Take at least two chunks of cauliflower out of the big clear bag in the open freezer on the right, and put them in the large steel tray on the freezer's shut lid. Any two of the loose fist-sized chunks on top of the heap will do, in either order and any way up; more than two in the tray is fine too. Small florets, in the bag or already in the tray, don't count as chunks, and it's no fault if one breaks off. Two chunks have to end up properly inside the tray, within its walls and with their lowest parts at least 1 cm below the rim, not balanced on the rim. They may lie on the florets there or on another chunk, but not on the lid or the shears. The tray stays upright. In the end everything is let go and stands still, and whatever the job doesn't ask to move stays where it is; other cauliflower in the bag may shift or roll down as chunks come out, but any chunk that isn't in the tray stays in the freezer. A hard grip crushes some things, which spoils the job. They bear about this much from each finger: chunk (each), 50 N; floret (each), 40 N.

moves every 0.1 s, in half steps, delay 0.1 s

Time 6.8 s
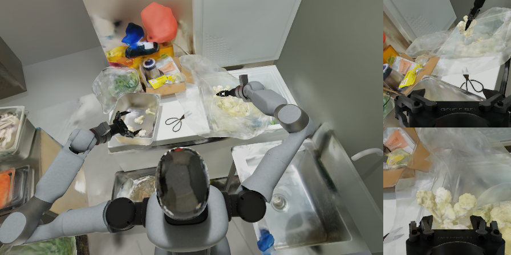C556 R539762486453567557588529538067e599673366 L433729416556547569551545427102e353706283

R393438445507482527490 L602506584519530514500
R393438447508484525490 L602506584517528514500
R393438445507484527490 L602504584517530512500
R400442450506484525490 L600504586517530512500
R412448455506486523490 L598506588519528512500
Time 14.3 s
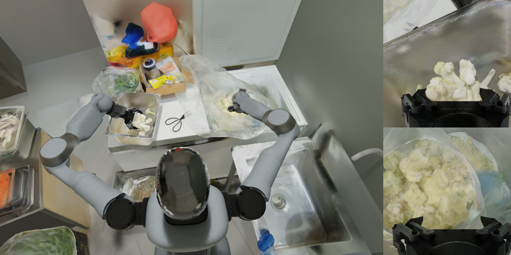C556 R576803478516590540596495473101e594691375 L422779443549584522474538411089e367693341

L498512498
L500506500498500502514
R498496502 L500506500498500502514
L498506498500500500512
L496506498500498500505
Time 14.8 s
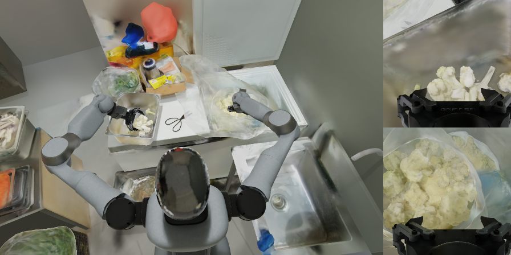C556 R575803478516590540596496472101e595692374 L423781443549585522474538411099e367694342

L498506496
L500504496
L500504498
hold
hold
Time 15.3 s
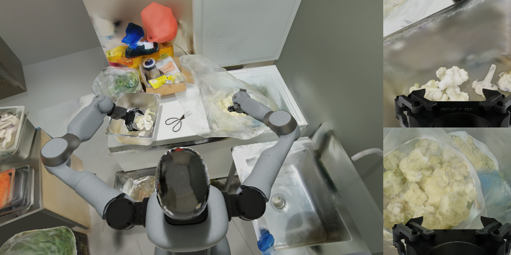C556 R576803478516590540596496472101e596692374 L422781443548585522475537411101e367694341

hold
hold
hold
R506522505498502500494 L498476500
R513542509498502500494 L496452500500500498500
R517560514500502502489 L494410499505500494500
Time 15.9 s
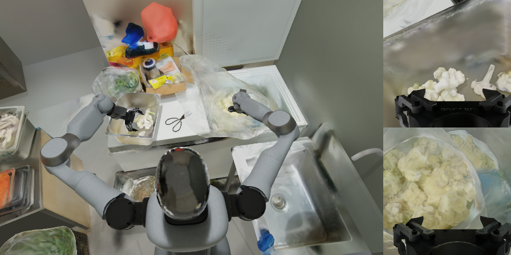C556 R576805478516591539596495472099e595694375 L422779443548585521474537411101e366693340

R520564518500502500492 L488386499505500494500
R520556518500502500495 L490366499507500495500
R512546519e481544512 L492360501507500495500
R512540521 L520368504507498493500
R506542521 L547376511509498491500
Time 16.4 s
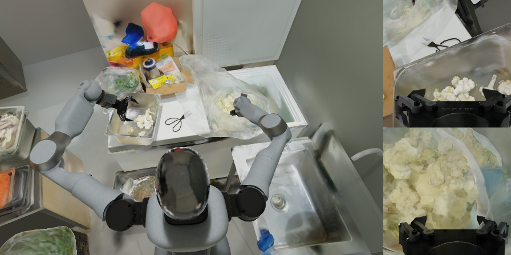C556 R580819482516591539596496471090e590704378 L421749442552582525476542412101e364687335

R506536519 L593416515518500482500
R506532517 L622448522525500472500
R503518510500500498460 L633484513521502474500
R500508504500500500460 L637492515518502478500
R498502500500500500460 L639494515518502478500
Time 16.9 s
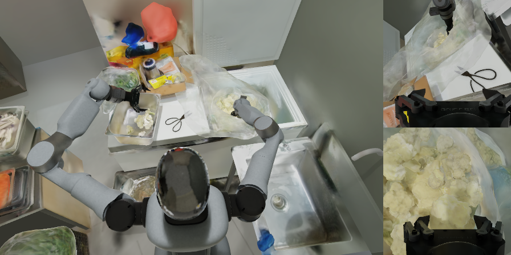C556 R581826485516591539596496471079e586711380 L447733448566565539488560421101e364686335

R500502500500500500460 L639494515518502478500
R500502500500500500460 L629496512516502481500
R500502500500500500460 L619496511516502483500
L584496508511502487500
L554500503505502490500
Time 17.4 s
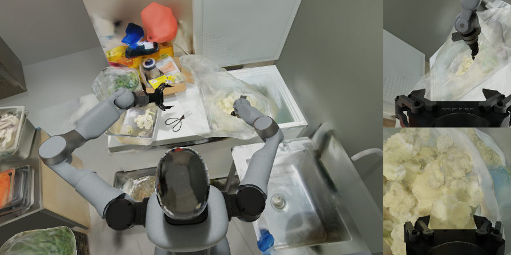C556 R581826485516591539596496471079e585711380 L479731453575545547499573432101e369690343

L524496504
L508498501
hold
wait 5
R498476502
R496452504
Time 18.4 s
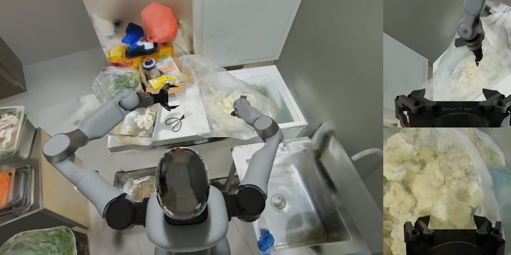C556 R581826485516591539596496471079e586710380 L483731454577542548501574433101e370691345

R491416511
R486396519
R473388526506496505490
R465392525507490509490
R453382530514480519490
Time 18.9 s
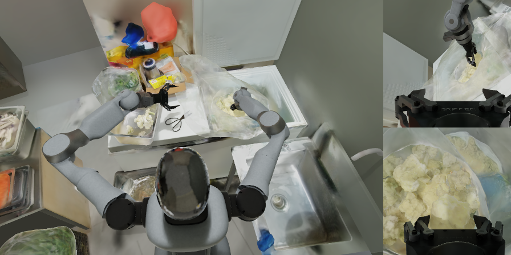C556 R578807487514591539596497473079e589699378 L483731454577542548501574433101e370691345

R440370536520472526490
R429366525520472526490
R416370516518474524490
R398384496520472526490
R391394482521468528490
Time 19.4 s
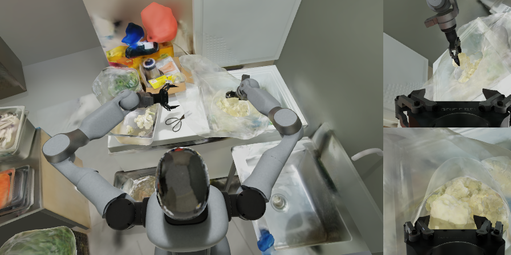C556 R560778492484584552598520497079e598688371 L483731454577542548501574433101e370691345

R385412461521466528490e538462459
R380418454523466530490e532468463
R379428444522466526490
R383434441518470526490
R377430442518470526490
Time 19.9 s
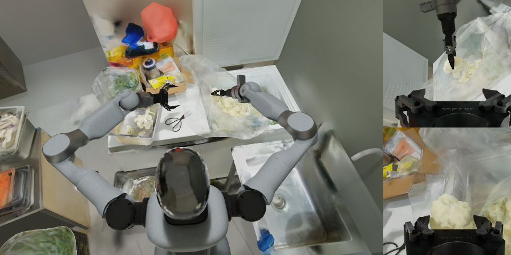C556 R531759482449565556586541530079e607682363 L483731454577542548501574433101e370691345

R375428444520472526490
R385434445518474524490
R393442445516474522490
R425456463511482515490
R450468477507488511490
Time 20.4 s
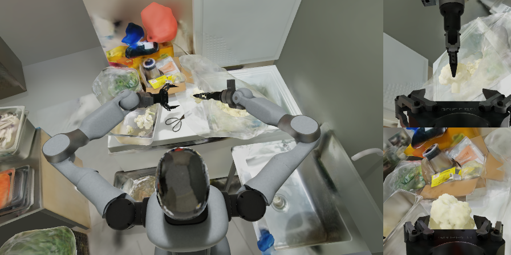C556 R503744468426545550567550555079e609684361 L483731454577542548501574433101e370691345

R475478492505494507490
R488488497
R496490500
R496490500
R496490502
R496488502
R498490500
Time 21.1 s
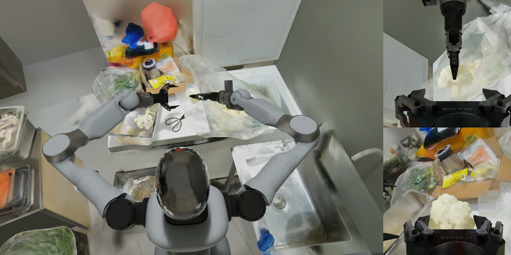C556 R498742466422541548563551558079e609685362 L483731454577542548501574433101e370691345

R498494500
R500496500
hold
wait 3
L513510507
L525520516
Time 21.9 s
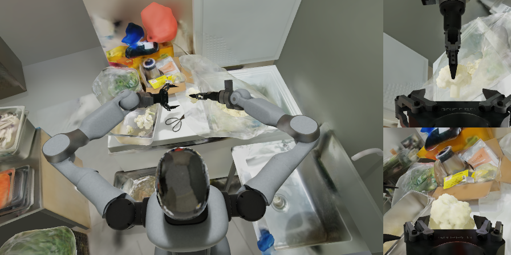C556 R498741466422541548563551558079e609684361 L484731454577542548501574433101e371691346

L540532526
L543538532
L545536532
L541530530
L541526530
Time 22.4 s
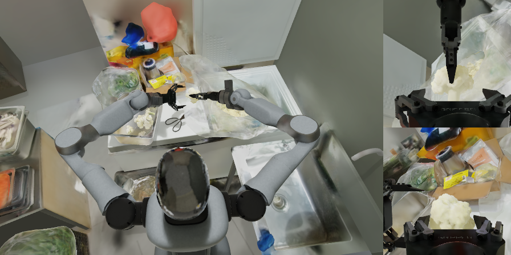C556 R498741466422541548563551558079e609684361 L494738461577542547501574433101e378693354

L542526528
L534522525
L526520523
L513510513502498502460
L504504504502500502460
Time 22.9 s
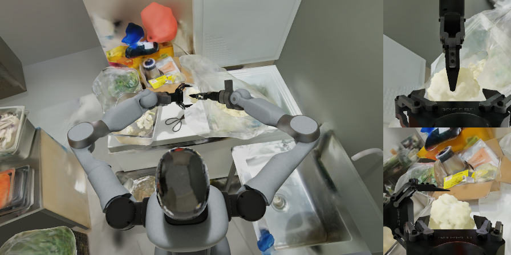C556 R498741466422541548563551558079e609684361 L502743466577542548501574433097e385695361

L500500500500500500460
L502500500500500500460
L502500500500500500460
L500500500500500500460
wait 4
R500500500500500500524
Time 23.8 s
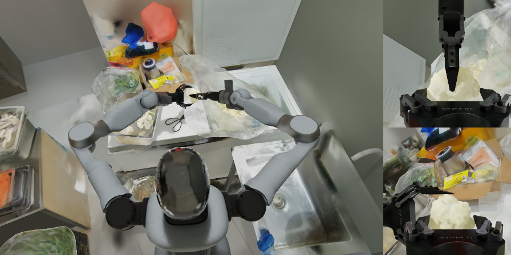C556 R498741466422541548563551559079e609684361 L503743467577542548501574433092e386695362

R500500500500500500524
R500500500500500498521
R500504500500500498507
R500504500
R500504500
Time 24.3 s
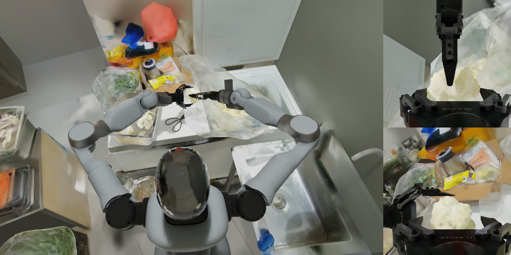C556 R498740466422541548563551559101e610684360 L503744467577542548501574433092e386695362

R500504500
hold
R521492488
R541478474
R574458461
R590446446
R576452457 L480498498500498504490
R551464469 L458496498497496508490
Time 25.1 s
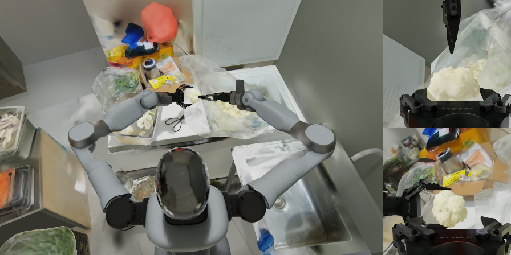C556 R513734458423542548564550558101e619683349 L502744466577543548501574433092e385694361

R524482482 L414490496493494513490
R509492495 L386488493490492519490
Re496484500 L366484497490488521490
Re494480499 L364484491490490521490
R500496500 L358486490490490523490
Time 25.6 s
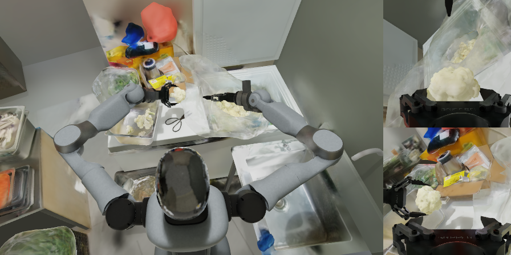C556 R518731455423541548563551558101e622683343 L477741465567557548494568427092e377688353

R500496500 L358484494490488523490
L358482496490488523490
L356484496490488523490
L354484496490488521490
Re494482501 L356482496490488521490
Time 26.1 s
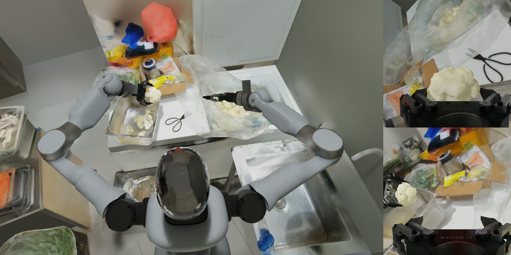C556 R517731455423541548563551559101e622681344 L442737462549574546487559420092e371681343

Re494480501 L354490498485484529490
L356494496483482534490
L379528500490486523490
L397560504495492512490
L432604499493494507490
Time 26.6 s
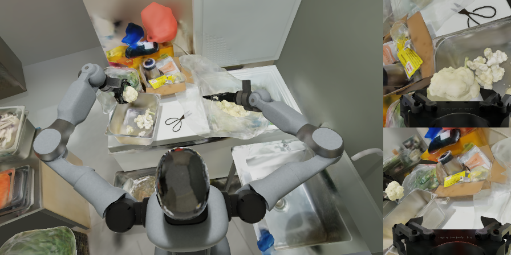C556 R517730455422541548563551559101e621679344 L409739461526587542485547413092e371677342

L465616505495494506490
L494624503495498506490
Re494484501 L498626504495498506490
Re492482501 L502606502497498506490
L502588502497498506490
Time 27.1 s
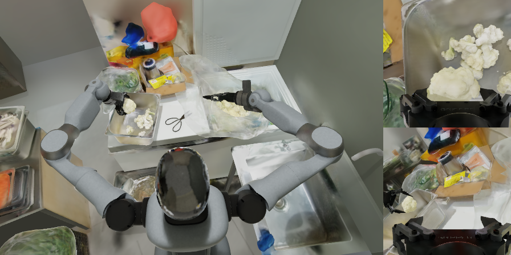C556 R517730455422541548563551559101e621678344 L402767463521589540486544411092e371685344

L500566500
L498552500
L494542501
L496542502
L496526500
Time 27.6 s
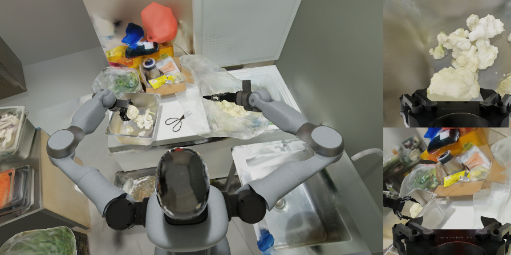C556 R518731455423541548563551559101e620677344 L403781463519590540485543411092e372689347

L496512498
L498508496
L496508496
L496508496
L496508496
L498508496
L498506496
L498506496
L498506496
L498506496
L498504496498500500514
L498504496498500500510
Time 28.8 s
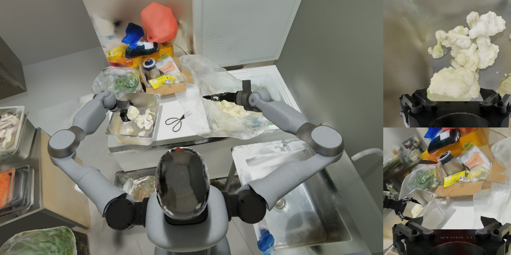C556 R517730455423541548563551559101e620677344 L403783464519590540485543411092e372690348

L498504496498500500509
L502494504
L503492506
L501492506
L502494504
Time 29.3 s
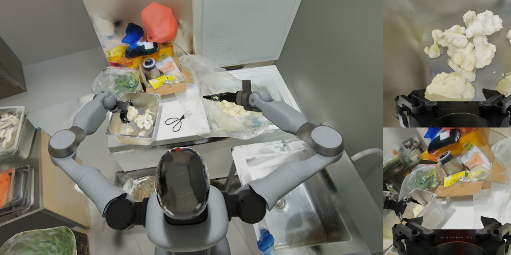C556 R517730455422541548563551559101e620677344 L402784463519590539485542410101e372690348

L500470500
L498446496
L497402494
L495378489
L497362494
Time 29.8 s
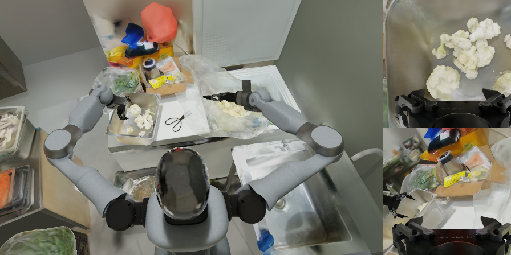C556 R517730455422541548563551559101e620677344 L402770462519590539485541410101e372686345

L495368491
L492402495
L494434499
L498474498
L500490500
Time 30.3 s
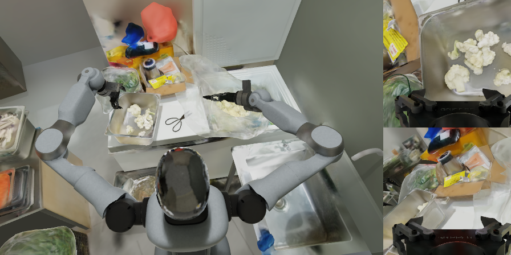C556 R517730455422541548563551559101e620677344 L401745460519590539485542411101e371678342

hold
hold
hold
hold
hold
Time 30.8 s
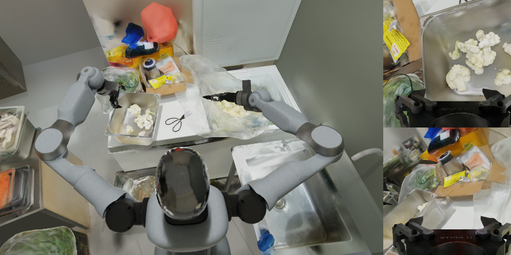C556 R517730455422541548563551559101e620677344 L401744460519590540485542411101e371677342

hold
hold
hold
hold
hold
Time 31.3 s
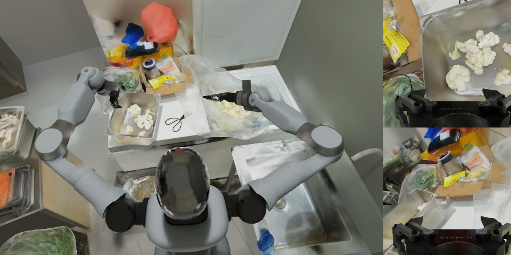C556 R517730455422541548563551559101e620677344 L401745460519590539485542411101e371677342

hold
hold
hold
hold
hold
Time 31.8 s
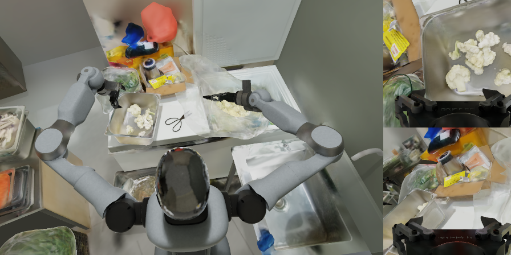C556 R517730455422541548563551559101e620677344 L401745460519590539485542411101e371677342

done
